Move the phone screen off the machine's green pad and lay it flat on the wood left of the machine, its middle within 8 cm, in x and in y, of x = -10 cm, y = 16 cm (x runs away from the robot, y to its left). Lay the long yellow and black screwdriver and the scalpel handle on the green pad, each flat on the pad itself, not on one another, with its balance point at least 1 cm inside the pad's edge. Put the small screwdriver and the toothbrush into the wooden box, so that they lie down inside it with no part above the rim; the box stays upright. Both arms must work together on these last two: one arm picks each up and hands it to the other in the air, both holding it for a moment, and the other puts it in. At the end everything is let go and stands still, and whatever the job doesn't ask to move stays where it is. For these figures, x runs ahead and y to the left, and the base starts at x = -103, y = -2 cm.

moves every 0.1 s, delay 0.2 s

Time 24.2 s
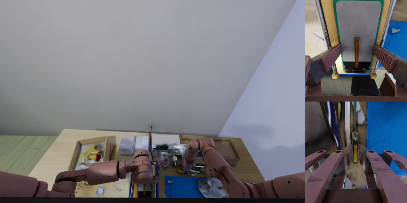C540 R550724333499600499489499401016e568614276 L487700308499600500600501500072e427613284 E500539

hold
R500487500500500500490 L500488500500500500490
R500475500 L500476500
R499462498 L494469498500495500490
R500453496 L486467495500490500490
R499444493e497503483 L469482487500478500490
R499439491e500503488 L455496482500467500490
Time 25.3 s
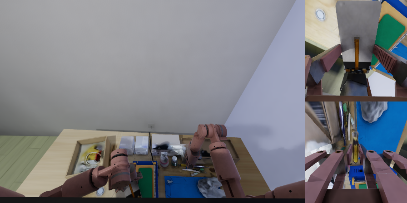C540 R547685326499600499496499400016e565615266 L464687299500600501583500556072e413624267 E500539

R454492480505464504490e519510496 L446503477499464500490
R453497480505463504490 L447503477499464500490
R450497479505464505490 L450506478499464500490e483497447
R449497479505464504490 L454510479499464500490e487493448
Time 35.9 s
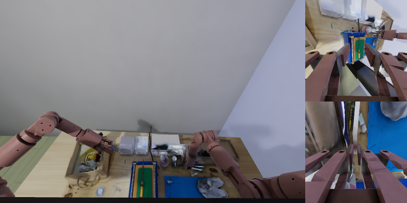C540 R553711337500600499490499401009e577620278 L446660335561579500579439500036e359615286 E500539

R489443488501495500492
R480451484501490501492
R469468481502477503492
R462483479503466503492e494500490
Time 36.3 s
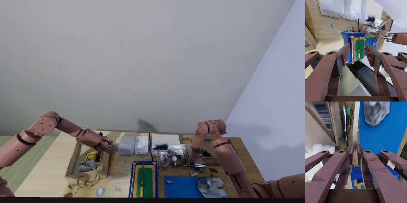C540 R548687330500600499498499400009e576621275 L446660335561579500579439500036e359615286 E500539

R457492475503463503492e493499489
R452495473503463503492
R452497473503463503492
R452497473503462503492
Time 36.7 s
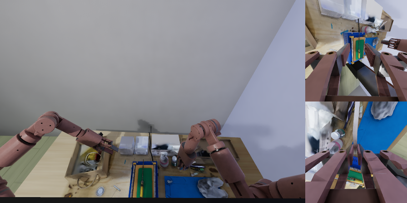C540 R531682320495600502549505413009e573620272 L446660335561579500579439500036e359615286 E500539

R452497473503462503492
R452497473503463503492
R452497473503463503492
R452497473503462503492
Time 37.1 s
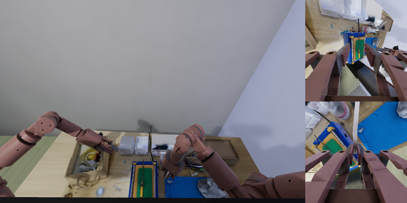C540 R510681309488599502588511454009e569618273 L446660335561579500579439500036e359615286 E500539

R460507478502469502492
R467517482502475502492
R483525490501487501492
R496529497
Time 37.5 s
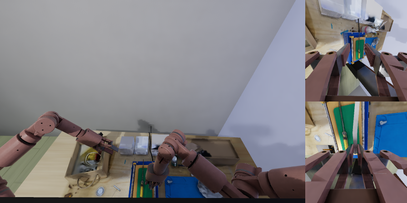C540 R493684300484599499599516501009e564614274 L446660335561579500579439500036e359615286 E500539

R501518499
R501505498
Re502499504
Re502499505
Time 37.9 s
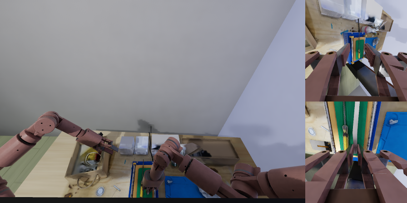C540 R491691298484599498599516503009e564614274 L446660335561579500579439500036e359615286 E500539

hold
hold
hold
hold
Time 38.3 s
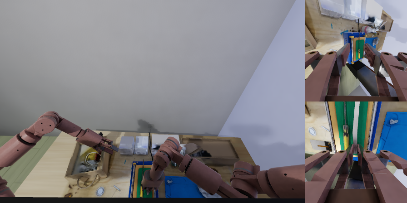C540 R491691298484599498599516504009e564614275 L446660335561579500579439500036e359615286 E500539

hold
R501508500
R501516501
R501514500
R501510499
R499508500
R499507500
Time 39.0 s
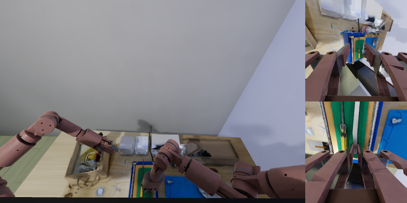C540 R491696298483599498599517504009e564614275 L446660335561579500579439500036e359615286 E500539

R500504499500500500514
R500501500500500500509e502499505
R500500500500500500507e502499506
hold
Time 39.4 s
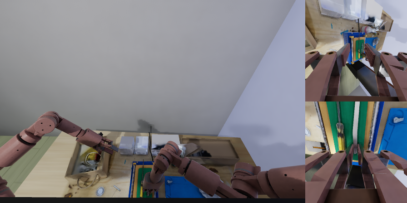C540 R491698298483599498599517503018e564614275 L446660335561579500579439500036e359615286 E500539

hold
hold
R500486500
R500472500
R508464506501506500500
